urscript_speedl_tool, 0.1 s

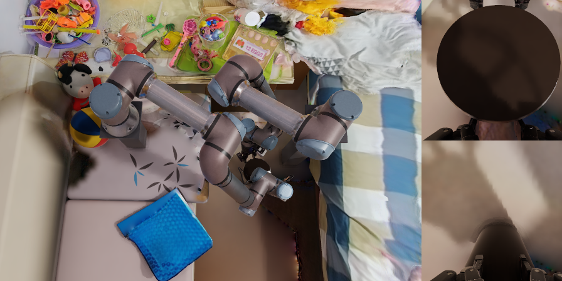R 215 1840 383, 13 92 -37, 90 5 44, 48. L 287 1835 237, -16 97 20, 89 5 45, 48. Camera 2004, 0 97 26, 100 0 0

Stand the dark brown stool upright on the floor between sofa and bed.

speedl(in_tool([0.004, -0.002, 0.009, 0.00, 0.00, 0.00]), a=5) # right
rq_move(116) # right
speedl(in_tool([-0.004, 0.001, 0.009, 0.00, 0.00, 0.00]), a=5) # left
rq_move(114) # left
